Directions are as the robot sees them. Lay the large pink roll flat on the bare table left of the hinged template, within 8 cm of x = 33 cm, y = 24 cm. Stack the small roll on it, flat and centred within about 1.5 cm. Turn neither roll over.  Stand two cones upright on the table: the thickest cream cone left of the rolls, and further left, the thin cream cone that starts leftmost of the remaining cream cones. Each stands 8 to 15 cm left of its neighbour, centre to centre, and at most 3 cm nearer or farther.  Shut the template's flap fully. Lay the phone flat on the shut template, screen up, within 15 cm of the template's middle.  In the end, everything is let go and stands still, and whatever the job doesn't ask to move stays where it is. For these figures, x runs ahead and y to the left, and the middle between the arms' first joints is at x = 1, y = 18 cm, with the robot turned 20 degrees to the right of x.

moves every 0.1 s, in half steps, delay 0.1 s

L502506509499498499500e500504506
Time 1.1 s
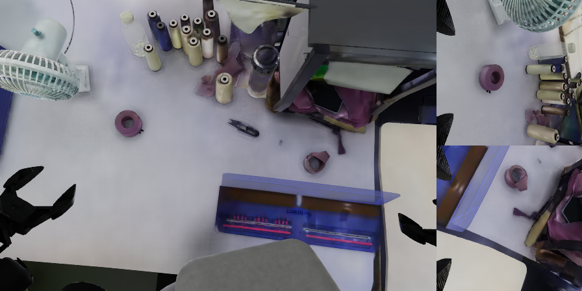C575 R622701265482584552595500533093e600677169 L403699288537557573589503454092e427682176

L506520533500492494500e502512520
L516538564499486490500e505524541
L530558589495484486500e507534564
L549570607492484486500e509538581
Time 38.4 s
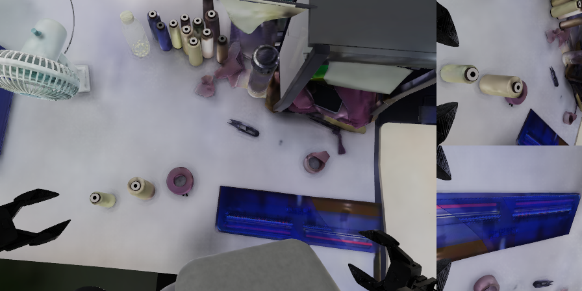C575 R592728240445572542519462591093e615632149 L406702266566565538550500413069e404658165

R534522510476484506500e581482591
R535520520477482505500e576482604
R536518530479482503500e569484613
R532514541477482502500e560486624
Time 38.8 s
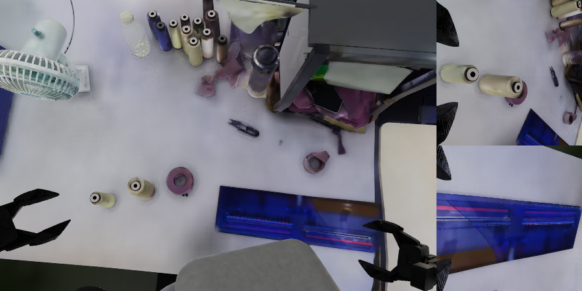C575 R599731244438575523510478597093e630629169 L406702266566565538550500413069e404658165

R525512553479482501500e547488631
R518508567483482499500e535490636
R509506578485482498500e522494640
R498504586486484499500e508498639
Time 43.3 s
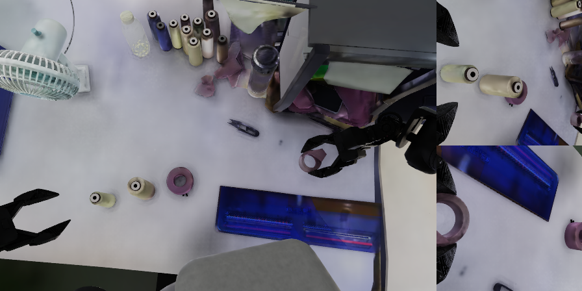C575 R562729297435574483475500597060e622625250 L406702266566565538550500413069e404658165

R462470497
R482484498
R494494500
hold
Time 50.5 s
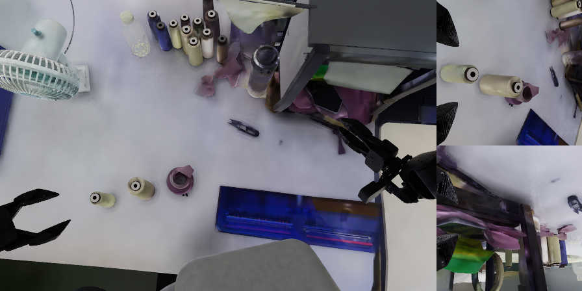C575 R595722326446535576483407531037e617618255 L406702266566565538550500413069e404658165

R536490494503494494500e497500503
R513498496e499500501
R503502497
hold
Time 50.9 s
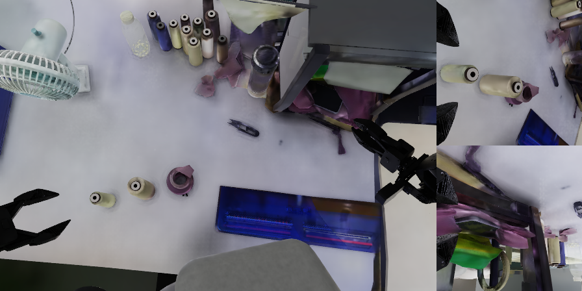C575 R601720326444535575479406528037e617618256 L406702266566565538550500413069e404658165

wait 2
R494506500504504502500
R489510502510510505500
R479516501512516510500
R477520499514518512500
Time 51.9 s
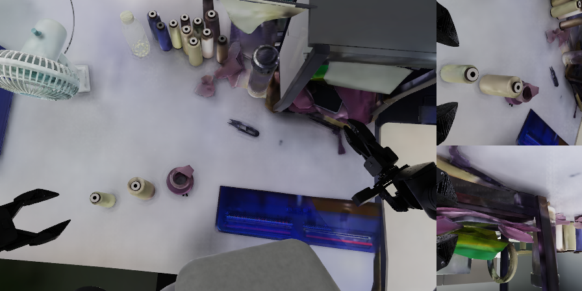C575 R596724328455519587490402516037e617627255 L406702266566565538550500413069e404658165

R487510515510510507494
R489506518506506503494
R492502521504504502495
R491500519504502502500
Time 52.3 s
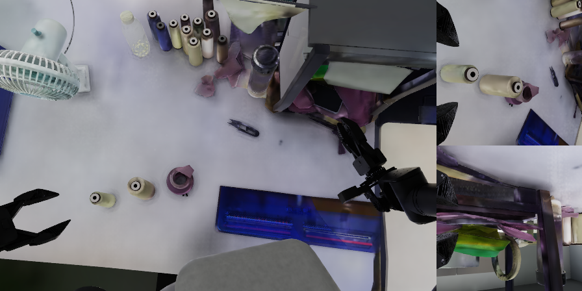C575 R594726331459513590495401512032e618633253 L406702266566565538550500413069e404658165

R494500517504502502500e506516489
R494502514504502502500e508516488
R498500513503504503500
R497502511503504503500
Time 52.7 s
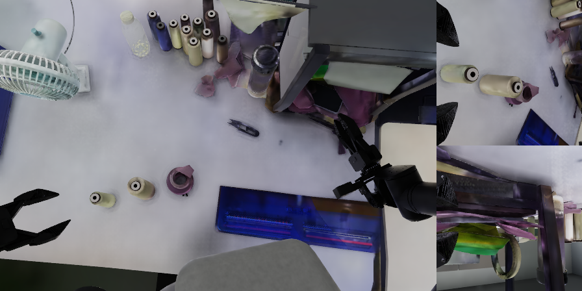C575 R592726334460510591496401509031e618635252 L406702266566565538550500413069e404658165

R497502511
R497502508
R498500510
R497500508e507506490
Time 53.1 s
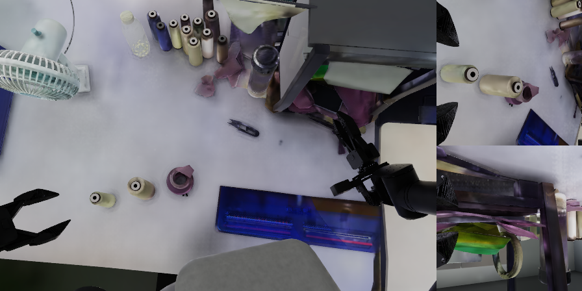C575 R592726336461509592497400508031e617637252 L406702266566565538550500413069e404658165

R495500507e509508489
R501500507
R500502506
R498500507
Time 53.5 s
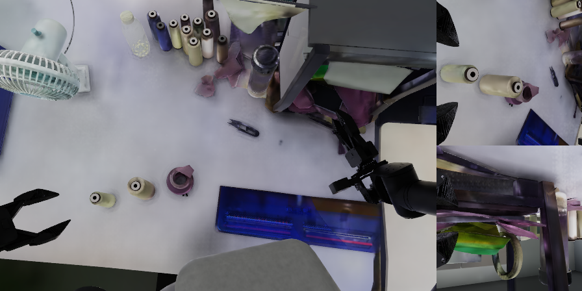C575 R591726337461509592497400508031e618637252 L406702266566565538550500413069e404658165

R497500506
R497500508
R498500507
R498500507
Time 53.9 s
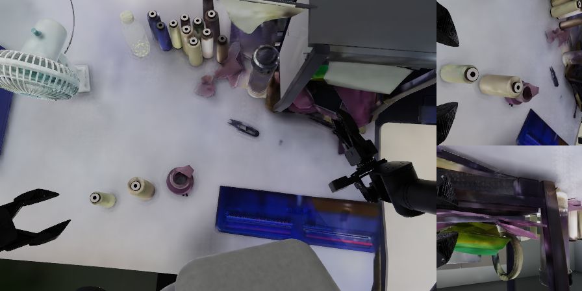C575 R591726338461509592497400508031e617638252 L406702266566565538550500413069e404658165

R498502507
R495502507
R497502506e503506494
R497500506e505506493
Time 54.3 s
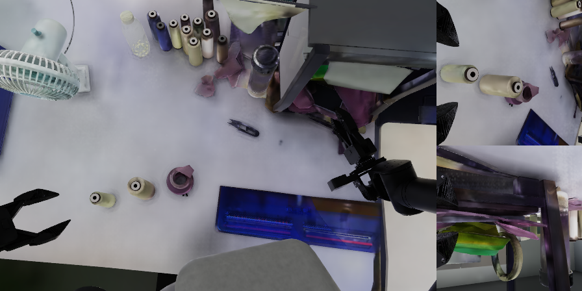C575 R590726339461509591497400509031e617638252 L406702266566565538550500413069e404658165

R504498504501502499470
R503498503501502499470
R501500501500500500478
R500500500501500501493
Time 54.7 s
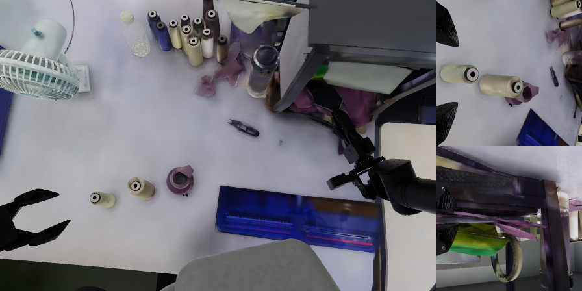C575 R590726340461509592496400508009e617639252 L406702266566565538550500413069e404658165

R501500501500500500492
R500500500500500500492
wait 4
R503496489
R507494478
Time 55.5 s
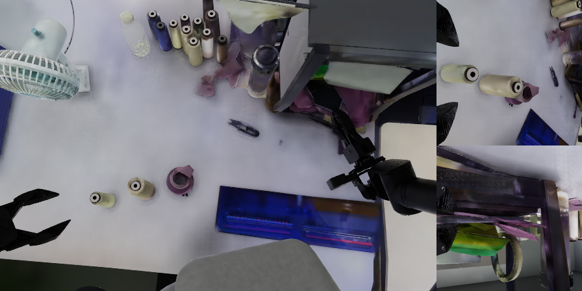C575 R590726339461509592497400508009e618638251 L406702266566565538550500413069e404658165

R508494471
R507494478
R505494476
R507494475
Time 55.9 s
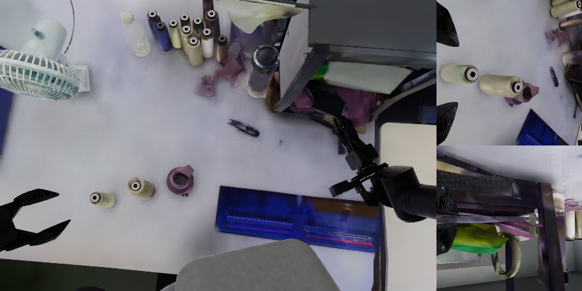C575 R591726334461509592497400508009e620637249 L406702266566565538550500413069e404658165

R507494472
R507494472
R507494472
R507494475e520496474
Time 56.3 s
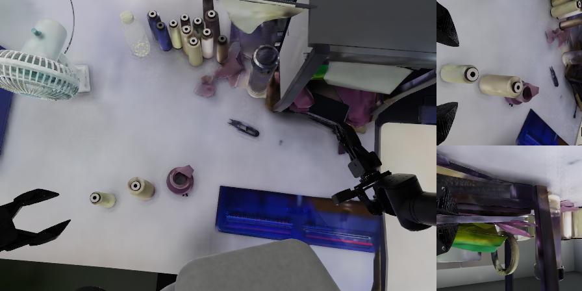C575 R592725328461509592497400509009e622635247 L406702266566565538550500413069e404658165

R505492476e521494473
R508488476
R505488473
R507486475
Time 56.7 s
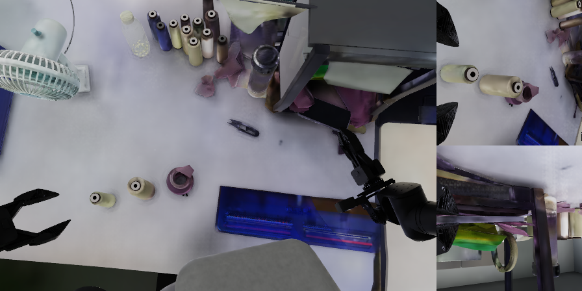C575 R594724322461510592496400509009e626634242 L406702266566565538550500413069e404658165

R507486475
R505486476
R505488482
R505488485e515494472
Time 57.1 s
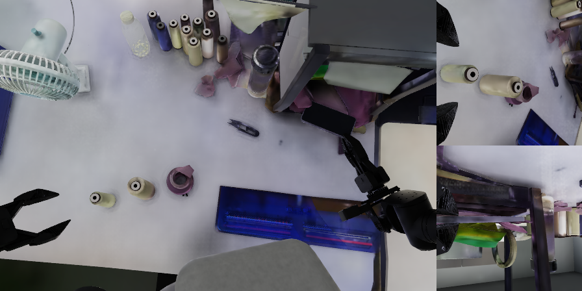C575 R595722317461510592496400509009e629632238 L406702266566565538550500413069e404658165

R505486485e518494470
R506486486
R502486487
R502488487
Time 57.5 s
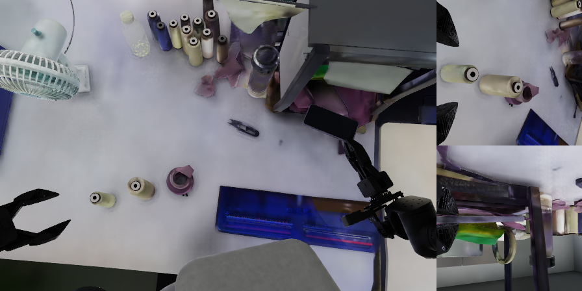C575 R596720313461509592497400509009e631630234 L406702266566565538550500413069e404658165

R503490489
R502492490
R503492492
R503492492
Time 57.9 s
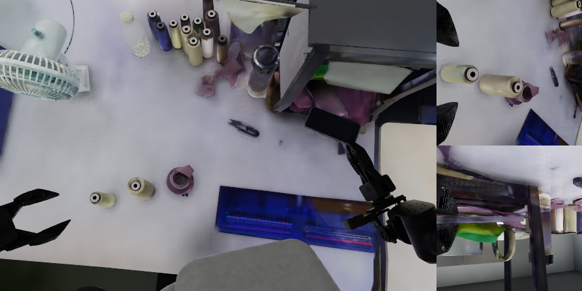C575 R596719311461509592497400509009e632629232 L406702266566565538550500413069e404658165

R502492493e509498481
R502492493e509498481
R502492496
R500494497
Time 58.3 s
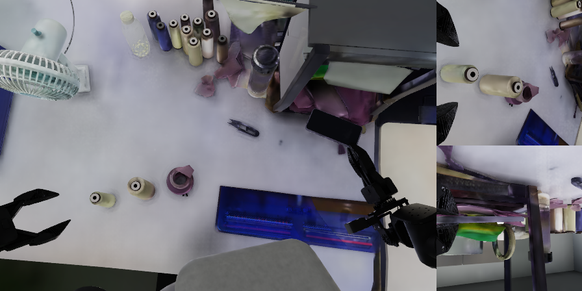C575 R596718309461509592497400509009e634629229 L406702266566565538550500413069e404658165

R502494496
R502494496
R502494496
R500494497
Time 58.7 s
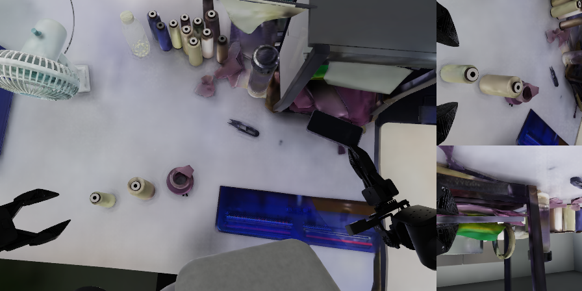C575 R597718308461509592497400509009e634628228 L406702266566565538550500413069e404658165

R502494496
R502494496
R503494497
R500494497
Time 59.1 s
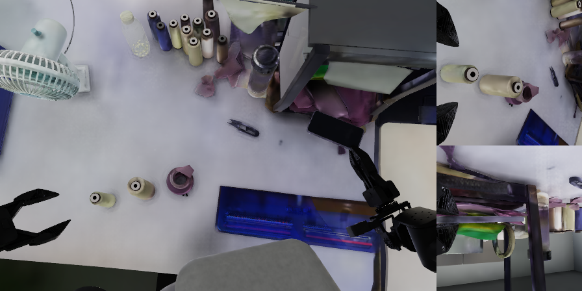C575 R597717307461509592496400509009e634628227 L406702266566565538550500413069e404658165

R500494497
R500496497
R501496499
R500496500
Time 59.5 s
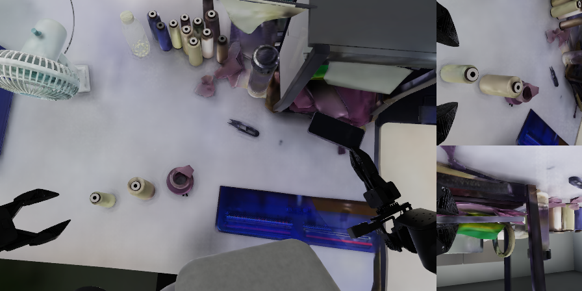C575 R597717306461509592496400509009e635627226 L406702266566565538550500413069e404658165

R500496500
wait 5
R495504488499496499492e500500500
R484518453497486494492e500496497
R471534407493474490492e502494496
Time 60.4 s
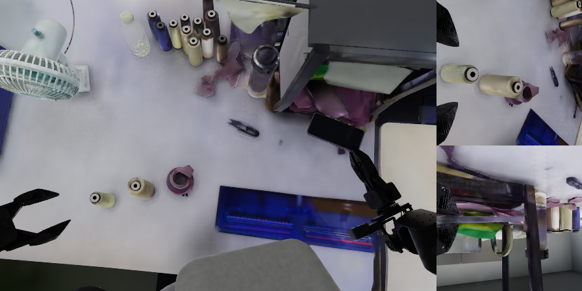C575 R596717303457510590494400508009e635627226 L406702266566565538550500413069e404658165

R463546365486466488492e503490494
R463542338485460489492e503488492
R466532327486460491492e503486492
R473520337486464494492e503486492
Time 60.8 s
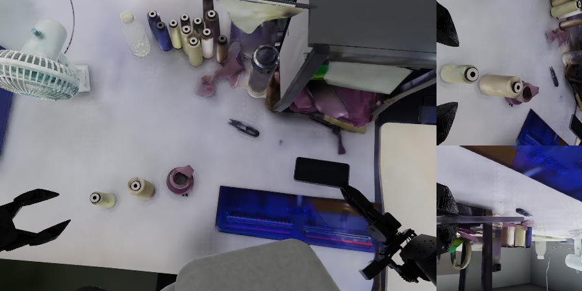C575 R588725272436521574483402513009e636625224 L406702266566565538550500413069e404658165

R480508366486472497492e503486494
R491502416490482498492e501490499
R497500467496492501492e500496500
R499498496
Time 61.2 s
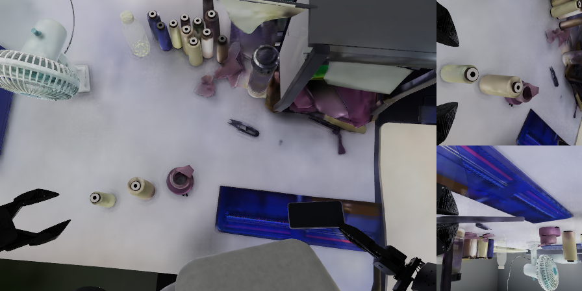C575 R585726253426526562480403517009e636623223 L406702266566565538550500413069e404658165

hold
hold
hold
R500512497
R500524497
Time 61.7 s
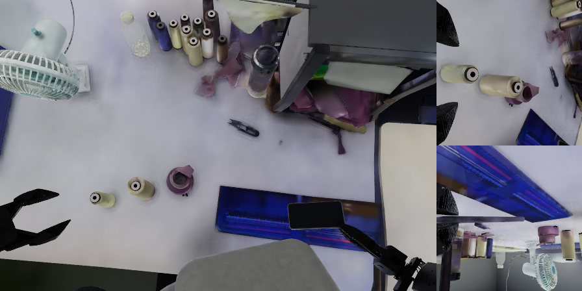C575 R585726253426525562481403516009e636625223 L406702266566565538550500413069e404658165

R501532499
R501532499e504528475
R500528497e502524476
R501526501491502487514
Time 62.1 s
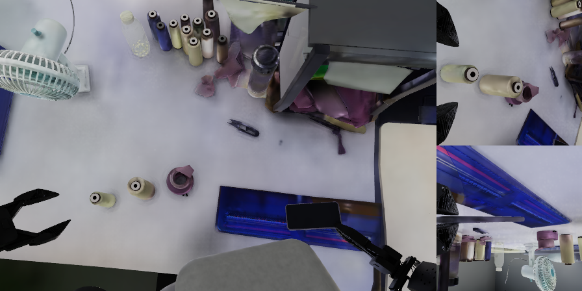C575 R585732253426525562481403517009e636627221 L406702266566565538550500413069e404658165

R497526503481500477507
R497512506478500474520
R498508507477500472515
R498504504476500471518
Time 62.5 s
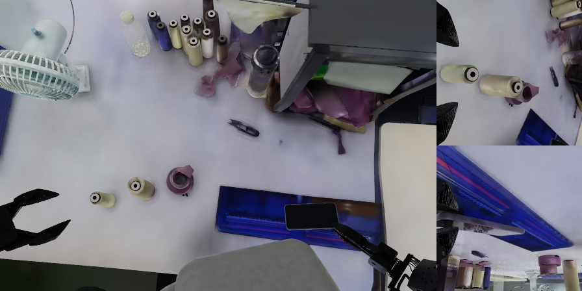C575 R584737253433548556463412531026e635620225 L406702266566565538550500413069e404658165

R500504500476500471511
R510500491481500477511
R519500482488500484508
R525504480488500487505
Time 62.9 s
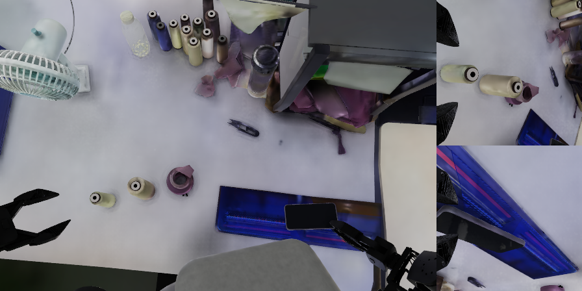C575 R586737252442566549450424542040e631608233 L406702266566565538550500413069e404658165

R532466473492500491500
R541428468
R532408476
R519404491
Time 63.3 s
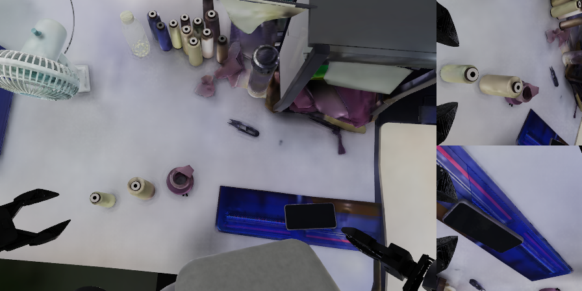C575 R591726247444569546447427544042e626597237 L406702266566565538550500413069e404658165

R504420502
R500440506
R498470504
R503492500
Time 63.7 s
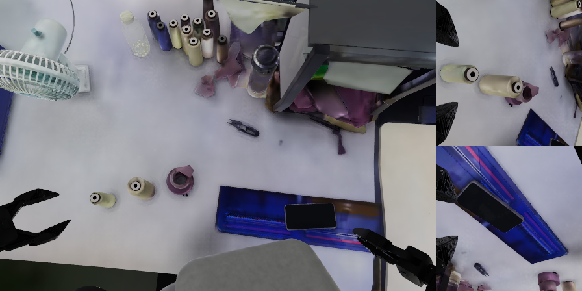C575 R591713248445569546447428544042e619585240 L406702266566565538550500413069e404658165

R504502499
hold
hold
hold
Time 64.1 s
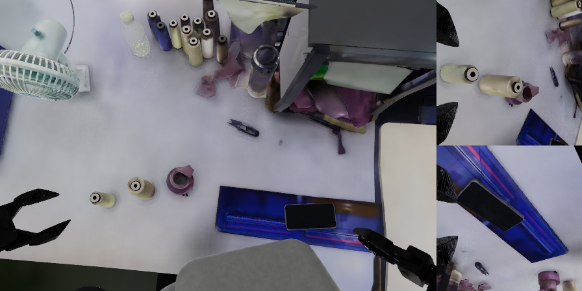C575 R591713248445569546447428545042e619584240 L406702266566565538550500413069e404658165

hold
hold
hold
hold
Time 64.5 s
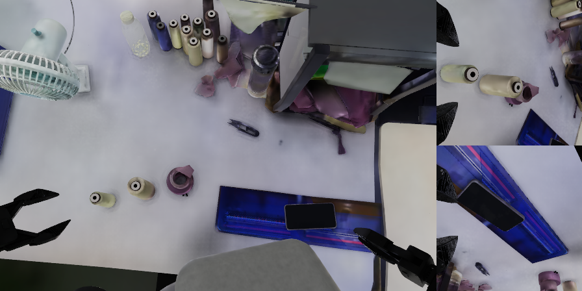C575 R591713248445569547447428545042e619584240 L406702266566565538550500413069e404658165

hold
hold
hold
hold
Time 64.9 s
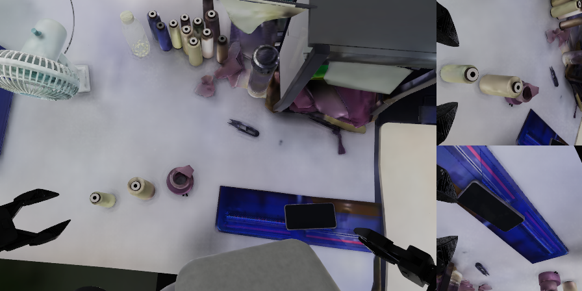C575 R591713248445569546447428545042e619584240 L406702266566565538550500413069e404658165

done
